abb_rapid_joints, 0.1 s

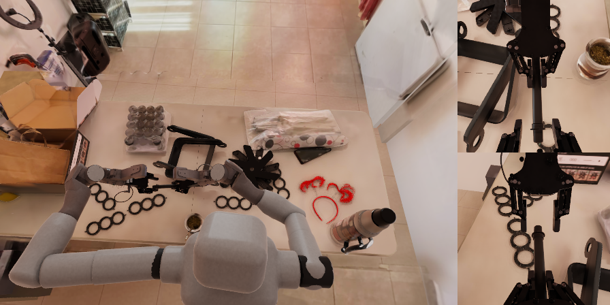R joints 41 4 -61 -90 11 39 43, 320 256 155, -6 84 -54, 99 10 5, 15. L joints -33 103 52 -104 -48 -9 -67, 312 332 183, 11 -66 -74, -99 -10 -5, 41. Camera -19 -2 1242, 42 2 -91, 5 -100 0
T_ROB_R: MoveAbsJ [41.0,4.2,-60.6,-89.8,11.4,39.3,42.9], vmax, fine, tool0;
T_ROB_R: g_MoveTo 15.4;
T_ROB_L: MoveAbsJ [-33.3,102.6,51.6,-103.7,-47.5,-8.9,-66.7], vmax, fine, tool0;
T_ROB_L: g_MoveTo 41.3;

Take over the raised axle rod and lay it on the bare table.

T_ROB_R: g_MoveTo 0.0;
T_ROB_L: MoveAbsJ [-32.6,101.3,51.8,-104.9,-46.4,-8.0,-64.5], vmax, fine, tool0;
T_ROB_L: g_MoveTo 42.4;
